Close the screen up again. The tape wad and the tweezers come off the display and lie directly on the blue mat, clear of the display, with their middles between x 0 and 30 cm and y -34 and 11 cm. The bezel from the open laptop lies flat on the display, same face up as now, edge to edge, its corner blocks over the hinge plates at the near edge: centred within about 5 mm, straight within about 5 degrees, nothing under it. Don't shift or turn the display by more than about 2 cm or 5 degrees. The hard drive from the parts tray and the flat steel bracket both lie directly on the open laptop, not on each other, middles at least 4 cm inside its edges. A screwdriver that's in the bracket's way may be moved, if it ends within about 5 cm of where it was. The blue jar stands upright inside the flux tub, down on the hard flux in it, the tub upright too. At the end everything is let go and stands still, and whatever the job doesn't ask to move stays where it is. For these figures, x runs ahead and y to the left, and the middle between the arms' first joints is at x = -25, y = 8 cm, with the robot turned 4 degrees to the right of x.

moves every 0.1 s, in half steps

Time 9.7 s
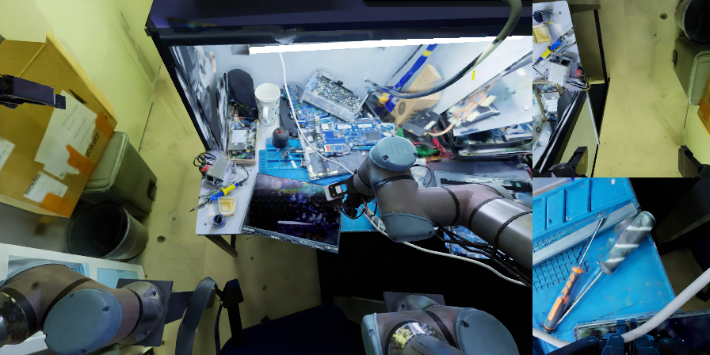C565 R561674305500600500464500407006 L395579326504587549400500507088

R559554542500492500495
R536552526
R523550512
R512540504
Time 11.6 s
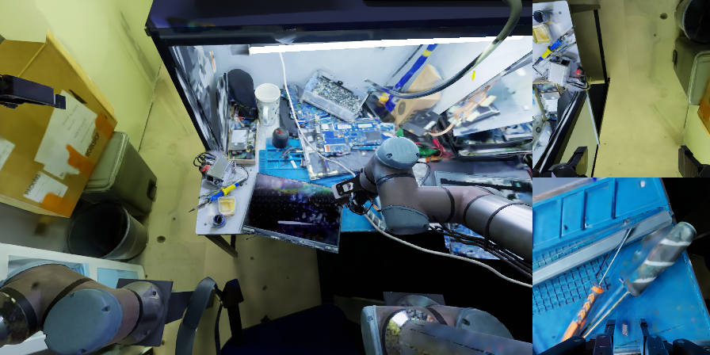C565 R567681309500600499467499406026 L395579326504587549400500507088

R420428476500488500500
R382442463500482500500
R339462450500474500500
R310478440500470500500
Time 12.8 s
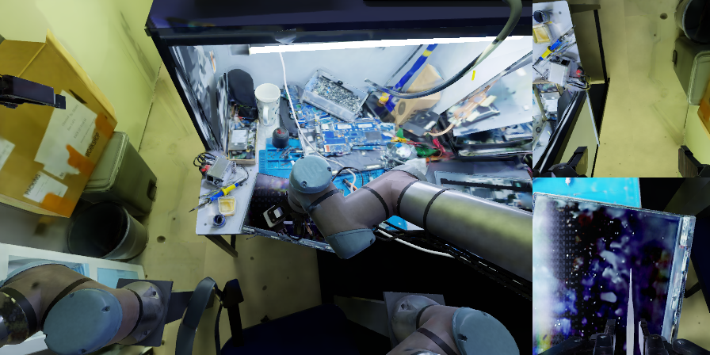C565 R519674294500600499491499400026 L395579326504587549400500507088

R479504496
R489500499
R494498499
R496498500
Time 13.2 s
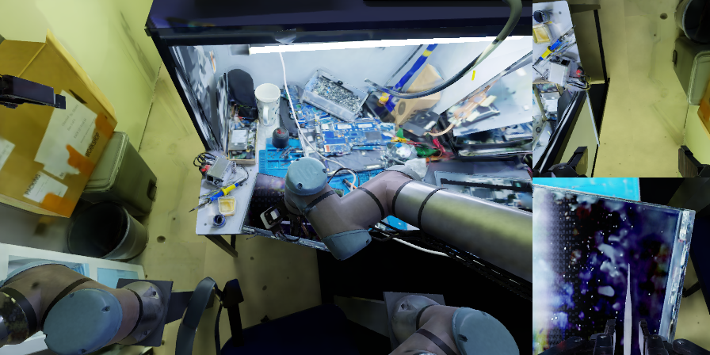C565 R518675293500600499492499400026 L395579326504587549400500507088

hold
hold
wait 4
R503512499
R505524498
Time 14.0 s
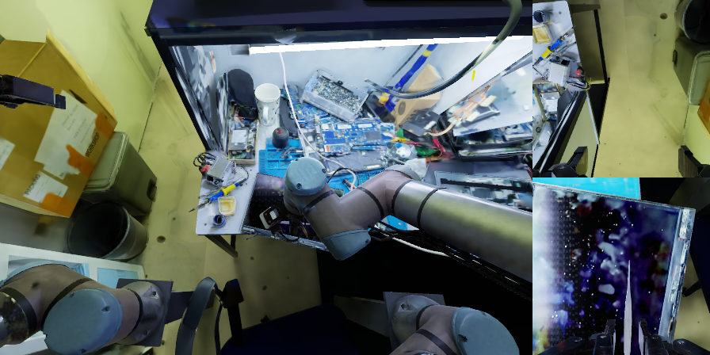C565 R517674293500600499492499400026 L395579326504587549400500507088

R506536497
R508544497
R506542497
R505538498
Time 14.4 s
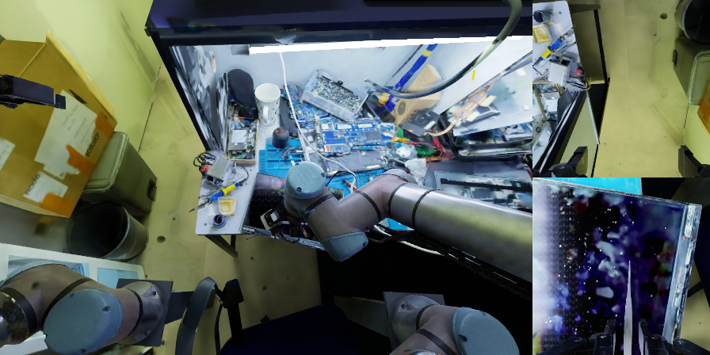C565 R517679293500600500492500400026 L395579326504587549400500507088

R504530497
R503524499
R503516499
R503510499
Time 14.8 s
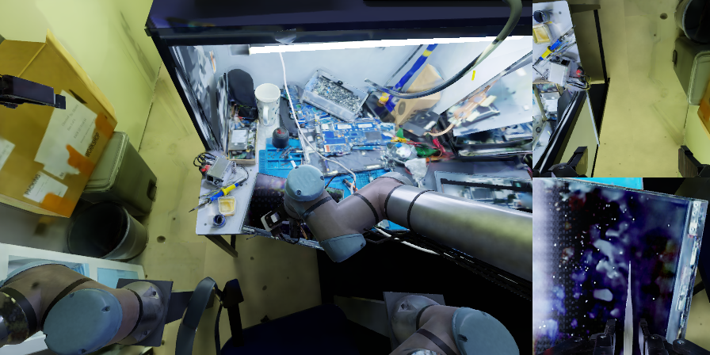C565 R518682293500600500492500400026 L395579326504587549400500507088

R503506499
R503504499
R503502499500502500475
R503502499500502500475
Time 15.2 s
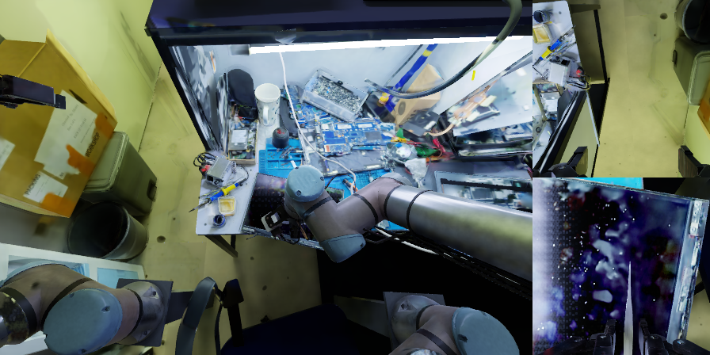C565 R518682293500600499492499400026 L395579326504587549400500507088

R501500498500502500475
hold
R500500500500500500485
R500498500500500500492
